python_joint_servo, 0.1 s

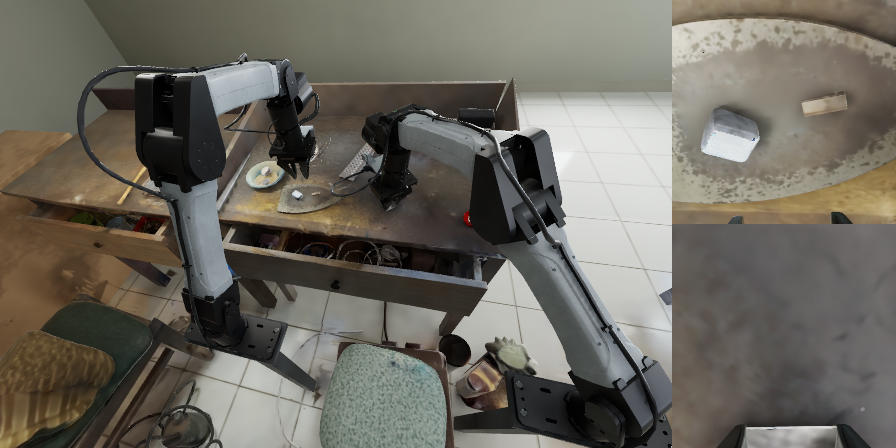R joints 41 150 136 -71 -1 1, 390 36 16, 6 7 -100, 64 -76 -1, 29. L joints -6 117 100 -74 0 -11, 388 268 99, -1 0 -100, 9 -100 0, 28. Camera -94 -3 559, 57 24 -79, 23 -96 -12
right.servo_j([0.722, 2.613, 2.374, -1.246, -0.009, 0.021])
right.gripper.move(0.029)
left.servo_j([-0.107, 2.050, 1.753, -1.286, -0.004, -0.200])
left.gripper.move(0.028)

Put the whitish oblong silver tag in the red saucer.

right.servo_j([0.679, 2.440, 2.319, -1.306, 0.000, 0.160])
right.gripper.move(0.000)
